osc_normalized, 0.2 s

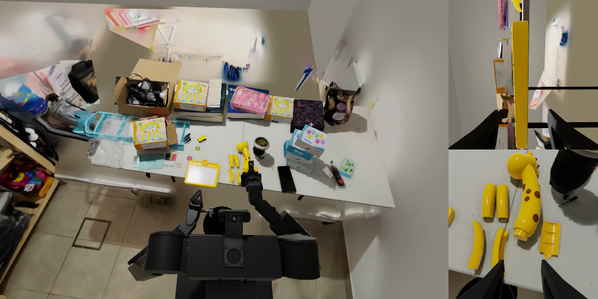R 460 -111 116, 74 4 -67, 8 -100 2, 35. L 388 155 1, 98 -22 0, 0 0 -100, 47. Camera -109 44 1239, 54 -2 -84, 1 -100 3

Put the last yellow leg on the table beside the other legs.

done
